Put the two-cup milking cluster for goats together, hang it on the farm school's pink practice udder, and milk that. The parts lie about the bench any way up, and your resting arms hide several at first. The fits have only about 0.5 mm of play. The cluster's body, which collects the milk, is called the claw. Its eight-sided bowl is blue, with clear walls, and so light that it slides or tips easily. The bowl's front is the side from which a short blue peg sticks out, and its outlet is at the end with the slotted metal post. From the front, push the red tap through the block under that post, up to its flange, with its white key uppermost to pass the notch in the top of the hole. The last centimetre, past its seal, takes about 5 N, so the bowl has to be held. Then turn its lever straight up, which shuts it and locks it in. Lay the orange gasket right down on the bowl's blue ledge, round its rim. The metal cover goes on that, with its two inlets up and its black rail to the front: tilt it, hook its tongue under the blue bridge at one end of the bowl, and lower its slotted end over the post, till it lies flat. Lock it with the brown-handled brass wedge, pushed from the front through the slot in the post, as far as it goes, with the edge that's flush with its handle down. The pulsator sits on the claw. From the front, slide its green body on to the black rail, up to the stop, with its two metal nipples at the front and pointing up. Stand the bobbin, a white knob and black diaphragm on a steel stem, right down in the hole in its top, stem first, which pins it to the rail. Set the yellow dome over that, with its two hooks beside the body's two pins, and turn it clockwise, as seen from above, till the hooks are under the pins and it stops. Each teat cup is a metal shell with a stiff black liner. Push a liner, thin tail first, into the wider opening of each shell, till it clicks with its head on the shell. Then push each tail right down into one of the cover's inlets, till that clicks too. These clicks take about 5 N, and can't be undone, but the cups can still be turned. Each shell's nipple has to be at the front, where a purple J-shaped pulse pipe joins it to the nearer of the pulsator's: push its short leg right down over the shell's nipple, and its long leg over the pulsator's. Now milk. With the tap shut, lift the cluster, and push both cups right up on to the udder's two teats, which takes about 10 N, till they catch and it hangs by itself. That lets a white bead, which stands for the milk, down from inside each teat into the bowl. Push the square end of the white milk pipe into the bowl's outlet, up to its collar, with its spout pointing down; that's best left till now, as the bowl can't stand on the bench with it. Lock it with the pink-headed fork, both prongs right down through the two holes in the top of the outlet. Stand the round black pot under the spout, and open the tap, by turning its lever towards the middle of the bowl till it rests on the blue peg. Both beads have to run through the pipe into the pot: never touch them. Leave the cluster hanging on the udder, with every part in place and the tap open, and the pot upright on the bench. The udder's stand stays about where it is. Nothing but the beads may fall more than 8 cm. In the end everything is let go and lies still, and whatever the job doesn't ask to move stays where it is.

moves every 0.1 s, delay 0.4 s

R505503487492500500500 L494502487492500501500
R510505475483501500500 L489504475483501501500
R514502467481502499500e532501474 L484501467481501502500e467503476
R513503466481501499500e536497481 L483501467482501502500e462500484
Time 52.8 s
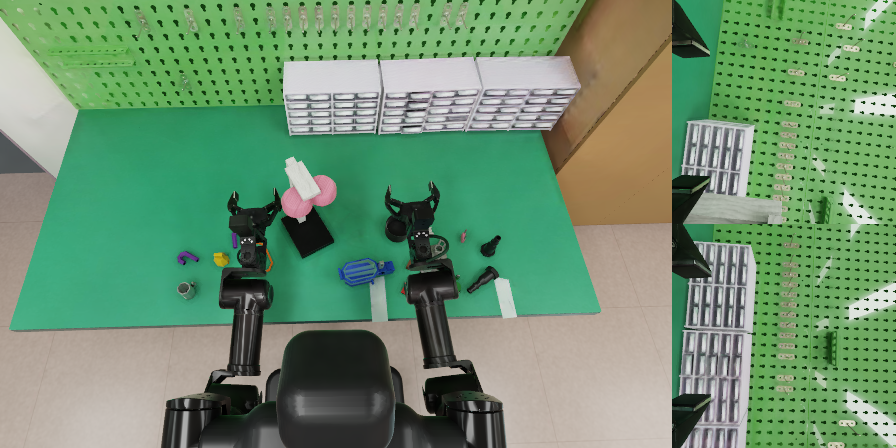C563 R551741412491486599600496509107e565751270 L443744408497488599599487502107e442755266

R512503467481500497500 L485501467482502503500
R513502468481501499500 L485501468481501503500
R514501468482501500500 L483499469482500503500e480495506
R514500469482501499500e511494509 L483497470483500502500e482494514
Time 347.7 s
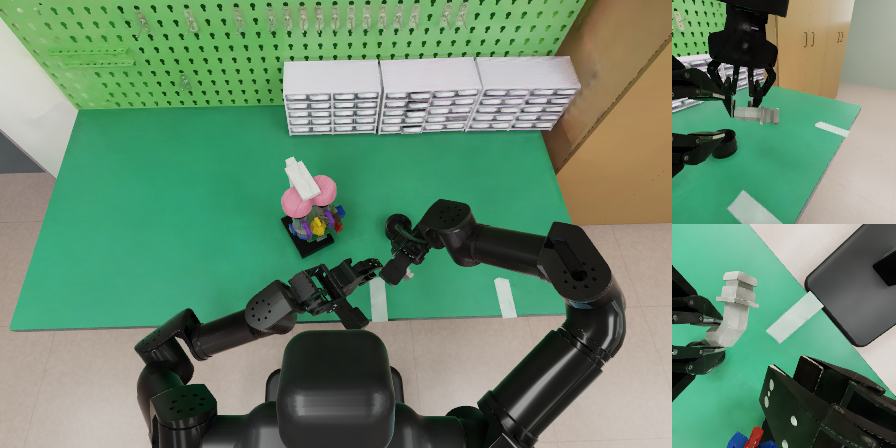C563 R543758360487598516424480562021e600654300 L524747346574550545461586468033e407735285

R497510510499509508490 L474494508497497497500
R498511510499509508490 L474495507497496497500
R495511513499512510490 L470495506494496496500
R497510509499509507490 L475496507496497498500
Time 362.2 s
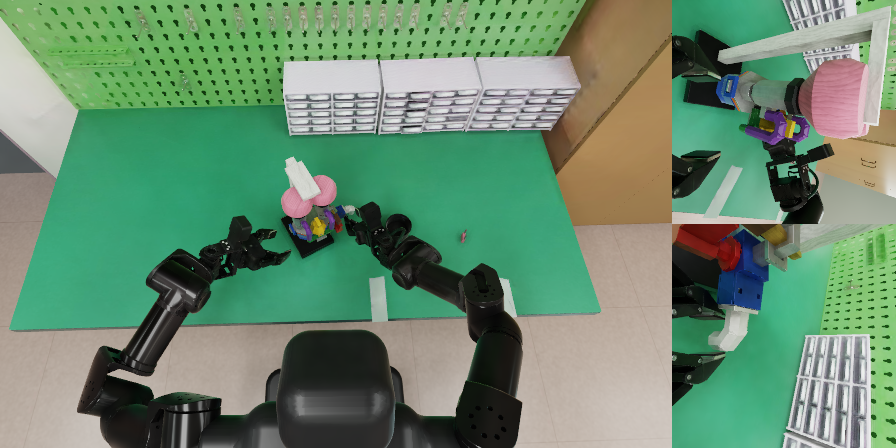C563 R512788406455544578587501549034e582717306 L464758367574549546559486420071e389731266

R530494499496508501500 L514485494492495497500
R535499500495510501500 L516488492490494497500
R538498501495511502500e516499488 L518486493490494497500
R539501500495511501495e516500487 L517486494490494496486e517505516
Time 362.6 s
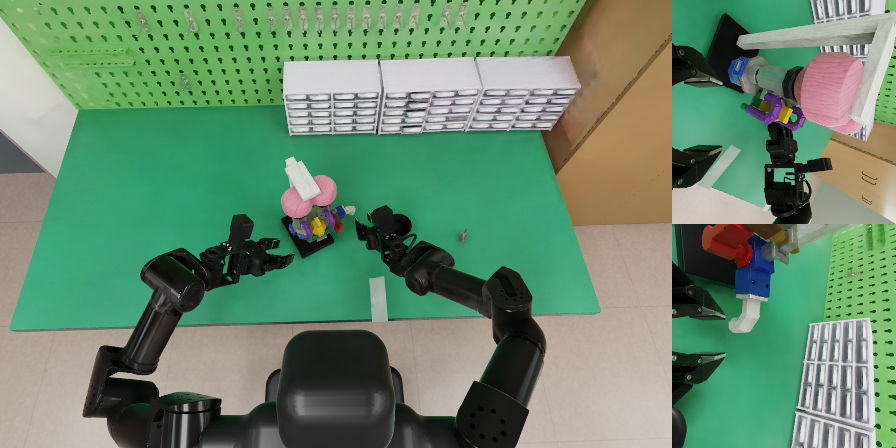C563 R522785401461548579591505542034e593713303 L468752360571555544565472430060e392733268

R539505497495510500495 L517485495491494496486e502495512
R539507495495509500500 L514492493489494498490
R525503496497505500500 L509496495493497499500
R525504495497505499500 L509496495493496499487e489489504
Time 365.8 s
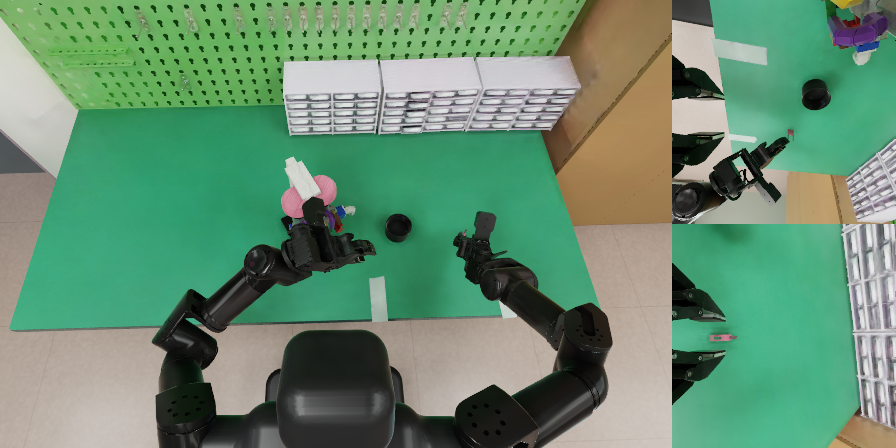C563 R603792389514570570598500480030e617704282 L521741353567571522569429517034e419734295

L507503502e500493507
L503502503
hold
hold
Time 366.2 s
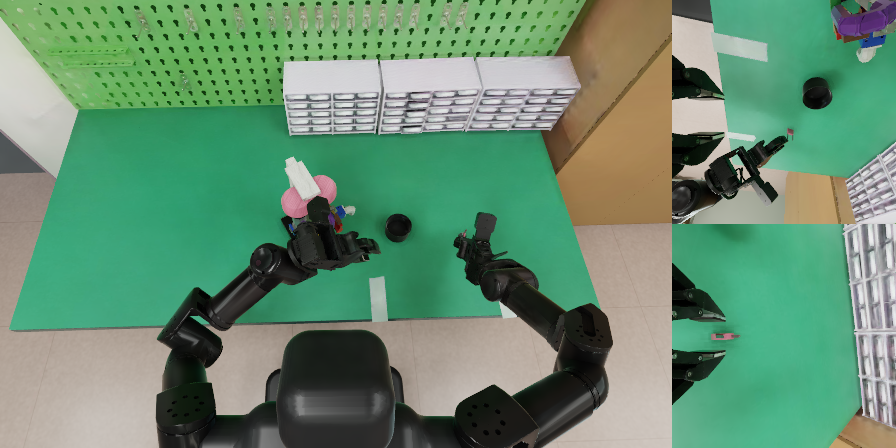C563 R604793389514570570598500480030e617704282 L524742354568571521568429520034e421733296

hold
hold
R501506505500498500500
R503510509500497500500
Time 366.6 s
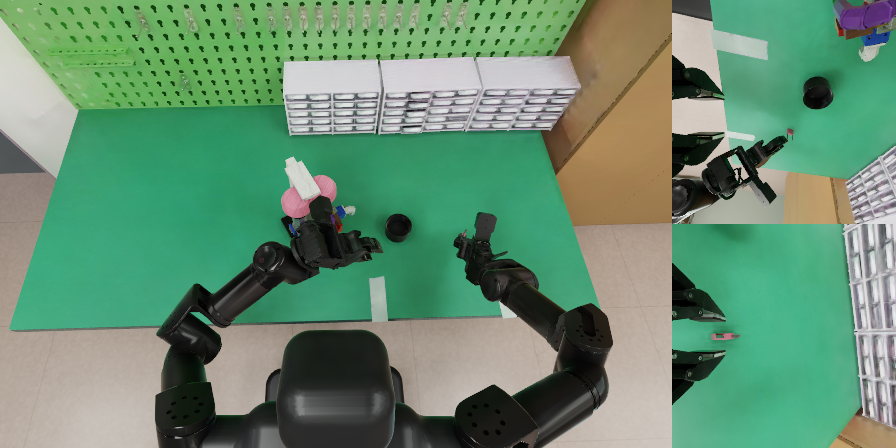C563 R604793389514570570598500480030e617704282 L525743355567571521568429520034e421732298

R502511510499497499500
R500509509
R499507508
R499505508
R498505507
R499505506
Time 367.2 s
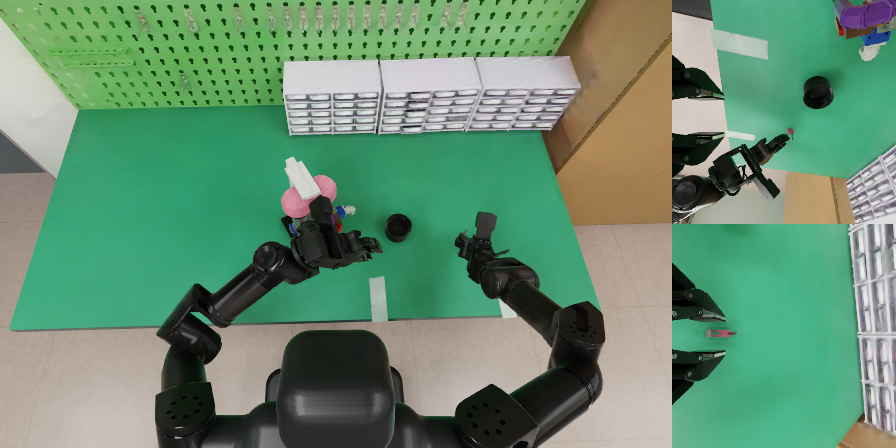C563 R605797391512571570599499484030e615706284 L525743355568571521568429520034e421732298

R499505506
R499504505
R498502503500499500470
R498501501500499500470
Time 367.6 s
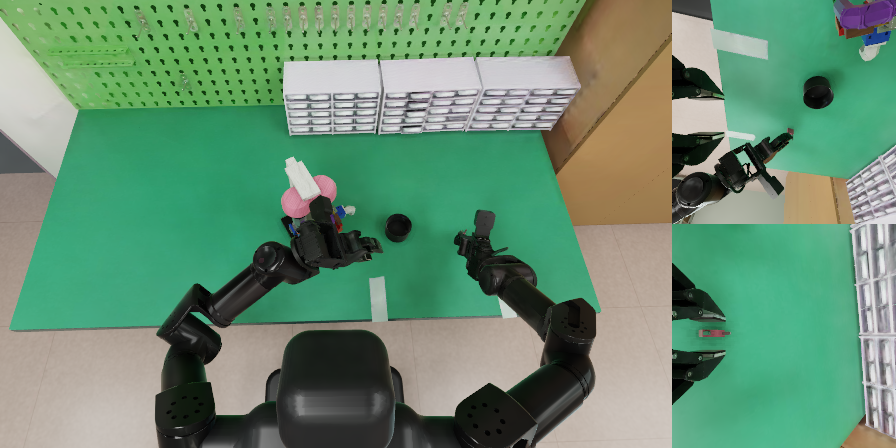C563 R605799394512571570599499484030e613708286 L525743355568571521568429520034e421732298

R498500501500500500480
hold
R498500501
hold
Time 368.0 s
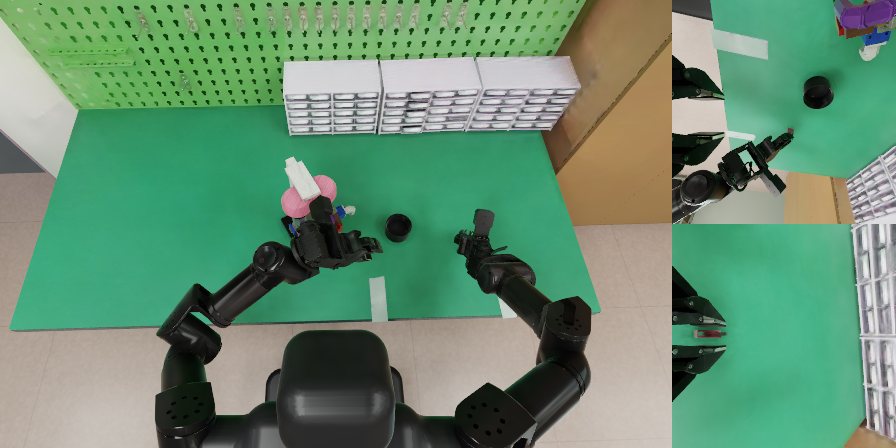C563 R606800395511571570599499485011e612708288 L525743355568571521568429520034e421732298

hold
hold
hold
hold
hold
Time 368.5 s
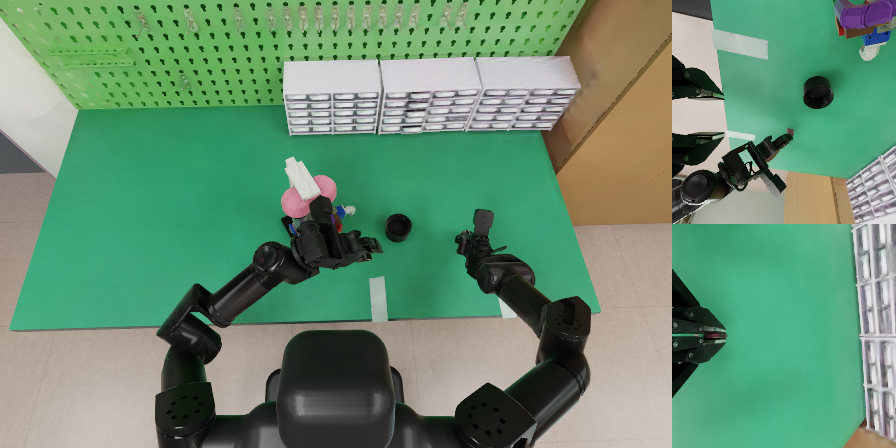C563 R605800395511571570599499485003e612708288 L525743355568571521568429520034e422732298

R499486499501499500497 L510510502
R498471499 L521521505
R501466500 L522524504
R492470496506497496497 L511513502
R481476487509493493497 L502504501
R478485483507493494497
R480489481507493493497 Le496495504
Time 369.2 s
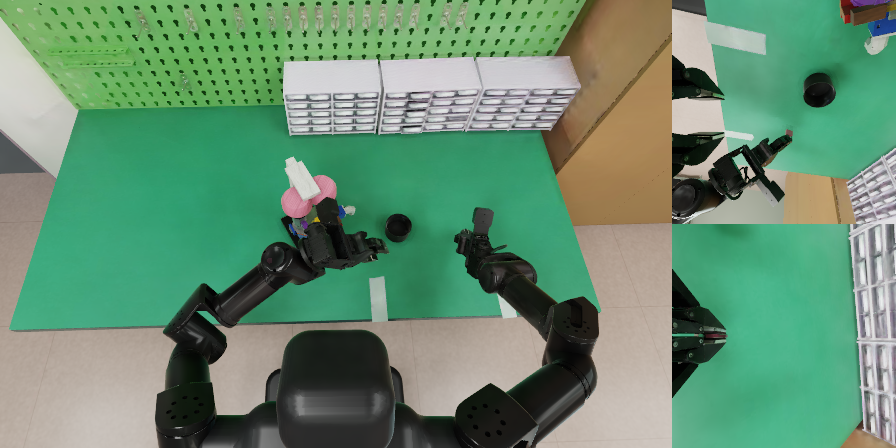C563 R604795394511571570599499486003e614706286 L530747356568570521567429520034e424733298

R476486481508492492497 Le496494504
R478491481506493494497
R478489482507493493497
R477487480509493492497
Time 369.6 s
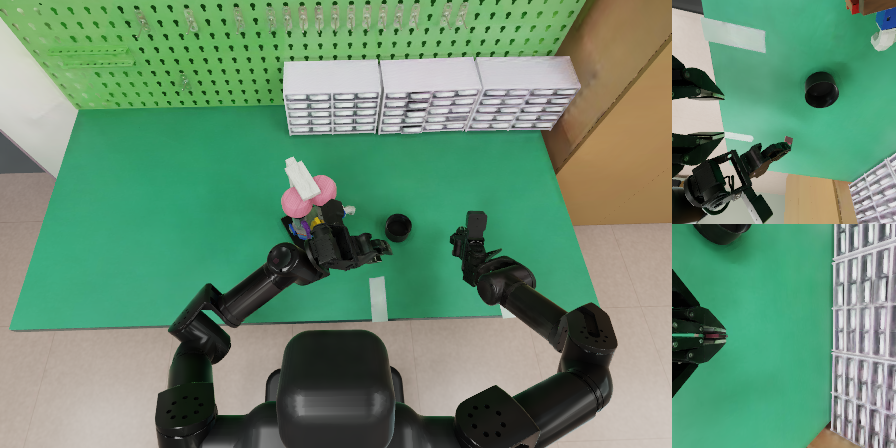C563 R596785391510561578599492493003e619702281 L532750356568570521567429521034e426733299

R477490482507493494497
R478491481506493494497
R476486481508492492497
R477489482507493493497
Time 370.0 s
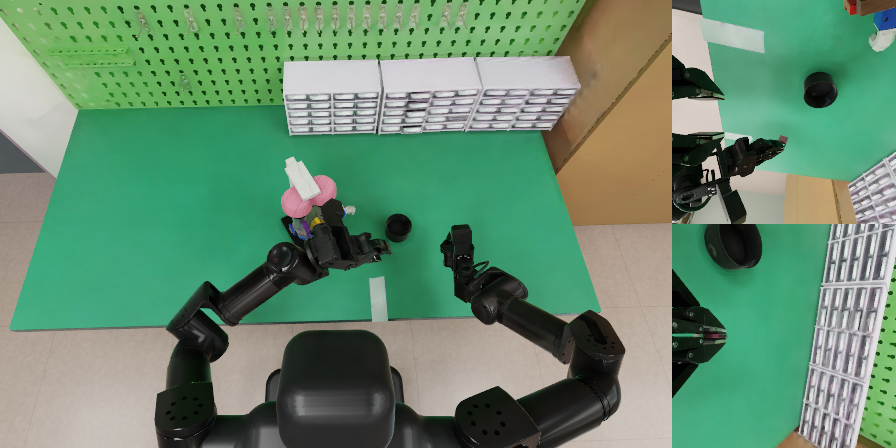C563 R587779384508550586598481502003e621702277 L532749357568571521568429520034e425732299

R478489483507493494497e502504491 Le497495504
R475487482508492493497e502504491 Le497494504
R479490482507494494497
R478490482507493493497
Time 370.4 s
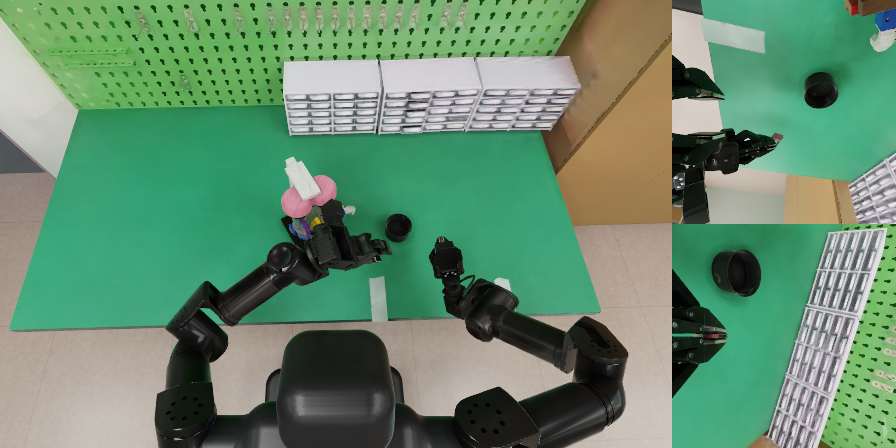C563 R577774377503540592595470510003e622702274 L532750357568571521568429520034e425732299

R475488481508492492497
R477489483507493494497
R477489483507493494497
R475487482508493492497
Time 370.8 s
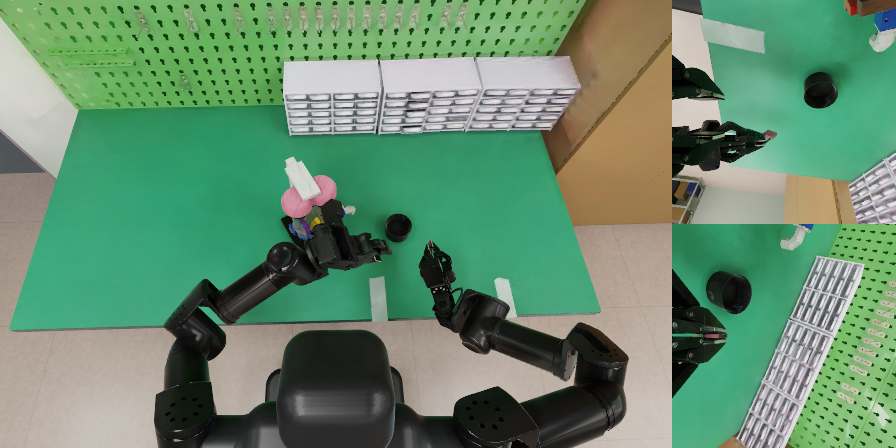C563 R567768371497528596590460515003e623703272 L532750357568571521568429520034e424731300

R477489483507493493497
R475488483507492494497
R475487483508493493497
R476488484507494494497
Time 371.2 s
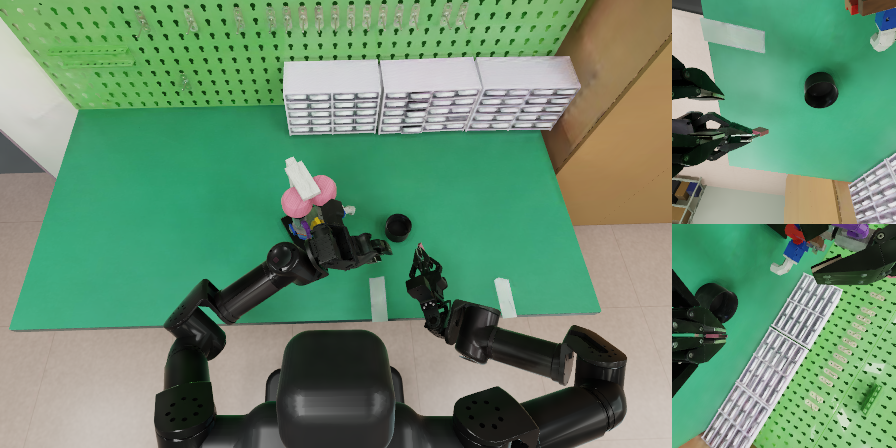C563 R558763364489517598584448518003e623703271 L532750357568571521568429520034e424730300

R485493490504496497497
R488494493503496497497 Le497495503
R488493493504496497497 Le497495503
R488492492504496497497
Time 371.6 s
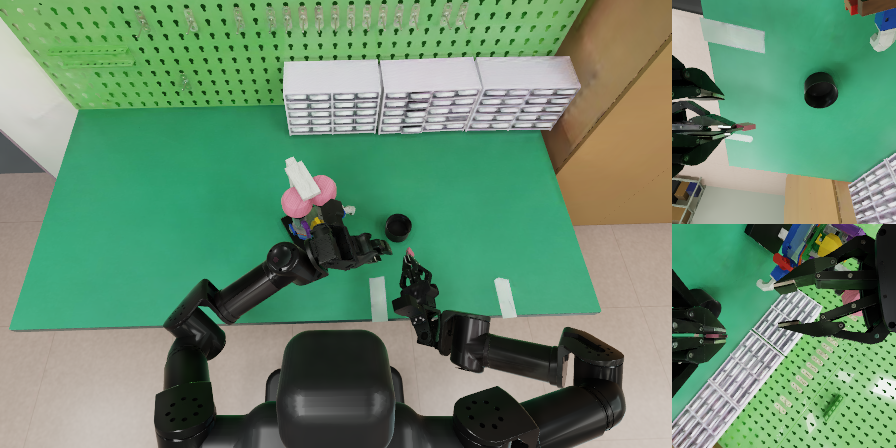C563 R548758358481508598576438520003e623704271 L532750357568571521568429520034e424730300

R490494493503497497497
R492495495502498498497
R493495496502498499497
R493495496503498499497
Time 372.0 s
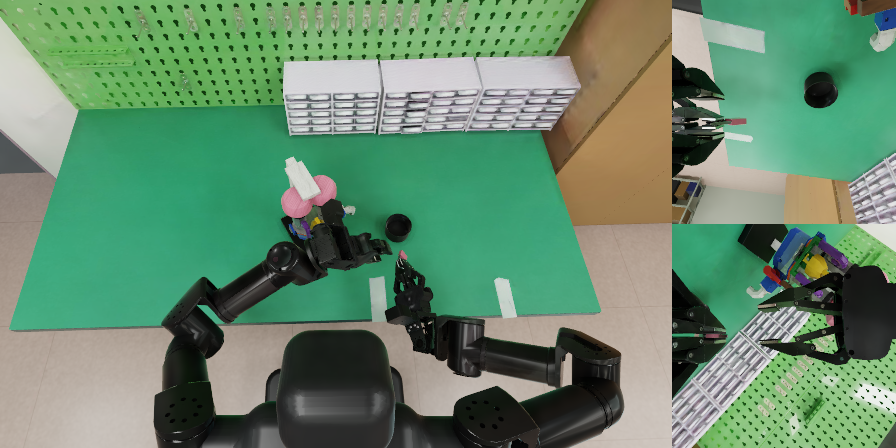C563 R543756354476504597572434521003e622705272 L532750357568571521568429520034e423729301

R494495496503498498497
R493496496502498498497
R495497497
R497497499
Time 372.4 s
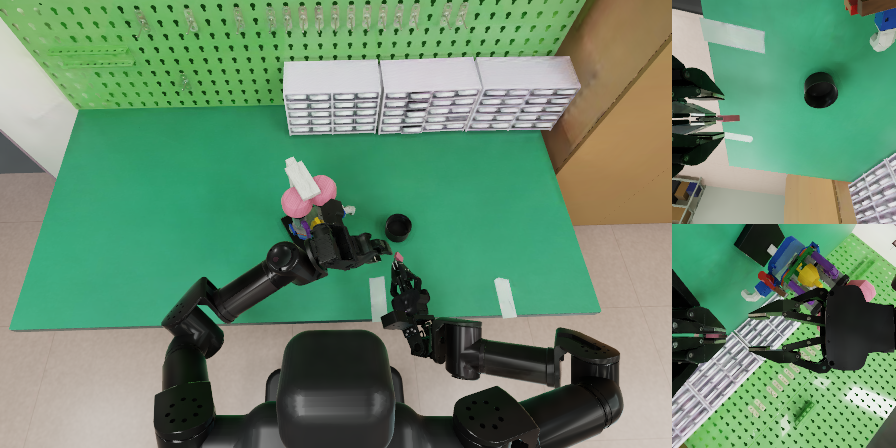C563 R541754352473502596569431520003e622705272 L532750357568571521568429520034e423729301

R499498500
R499498500
hold
hold
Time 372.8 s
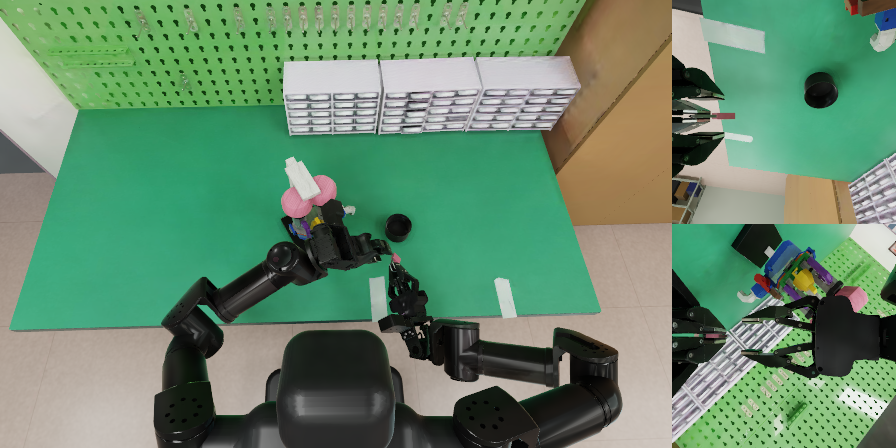C563 R539753351472500596567429520003e622705272 L532750357568571521568429520034e423729301

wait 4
L506505502
L510510504
L511512504
L508509503
L507507502
L506506502
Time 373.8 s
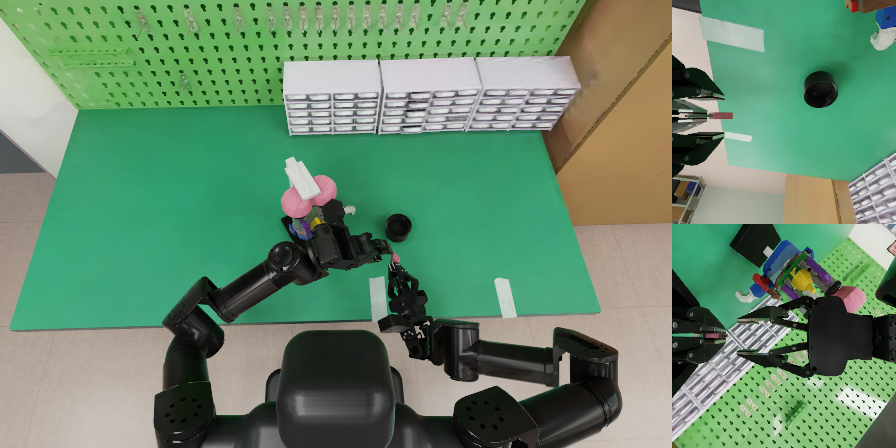C563 R538753351471500596567429520003e622705272 L533751357568570521567429521034e424729301

L506506501
L505505501
L506505501e502496504
L505505502e501495505
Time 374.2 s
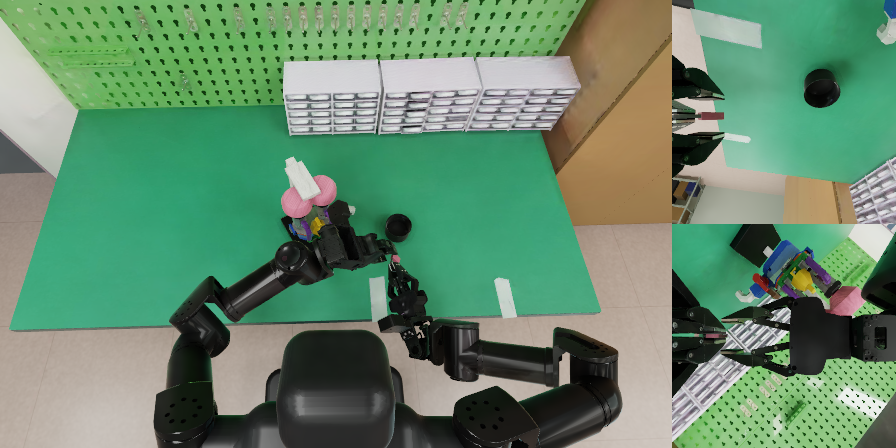C563 R538753351471500596567429520003e622705272 L536754358568571521567429521034e427730302

L502503501500500501467
L500501501500500501467
L500500500500500500478
L500500500500500500493
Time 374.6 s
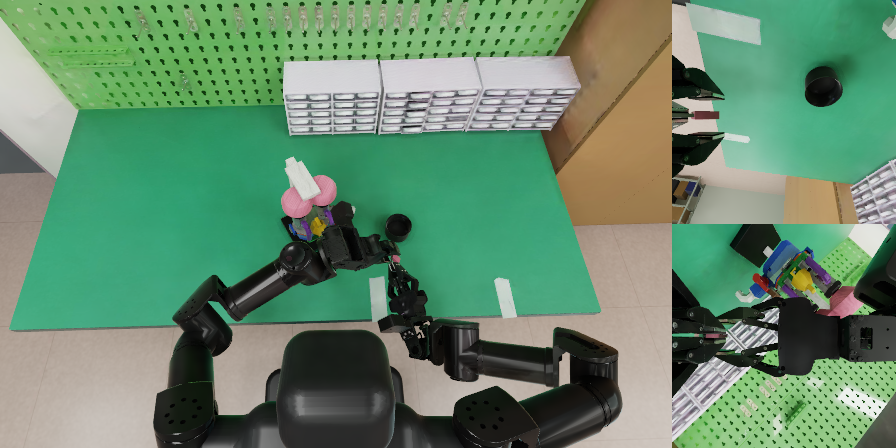C563 R538753351471500596567429520003e622705272 L539756359568570521567429520034e428729303

L500501500500500500493
L500501500500500500493
hold
hold
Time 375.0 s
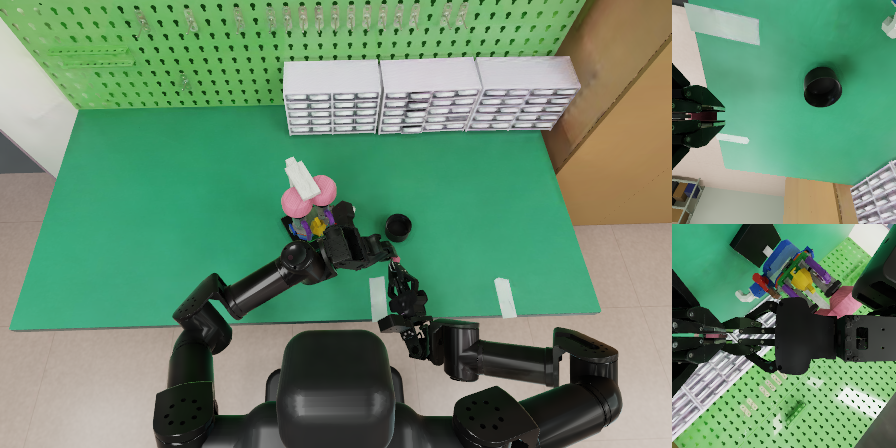C563 R538753351471500596567429520004e622705272 L539756359567571521568429520008e429728303

hold
hold
R500500500500500500514
R500500500500500500514
R500500500500500500511
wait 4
R504500485
